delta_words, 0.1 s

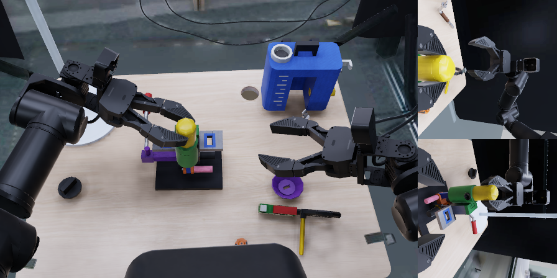R 118 720 446, -87 34 34, 37 0 93, 73. L -47 704 466, 92 26 -30, -31 0 -95, 38. Camera 906, 0 84 54, 100 0 0

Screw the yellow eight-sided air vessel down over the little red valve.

R right 0 tipaway 0 open 1 L left 1 away 1 tipaway 0 close 38
